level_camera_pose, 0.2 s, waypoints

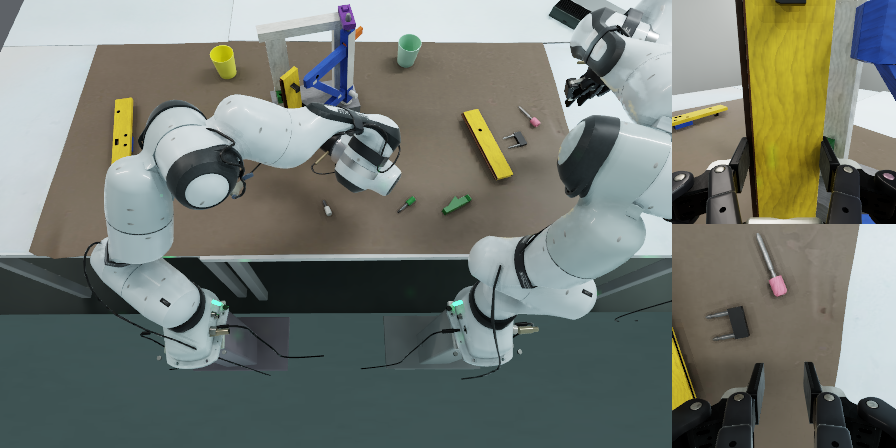R 654 848 735, -1 100 10, 100 0 9, 31. L -114 860 707, -75 1 66, 66 0 75, 57. Camera 1034, 0 92 40, 100 0 0
R663712434499600510600500509031 L471715427425501566566500575057

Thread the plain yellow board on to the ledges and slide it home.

R663712434499600510600500509032 L472715427425501566566500575017
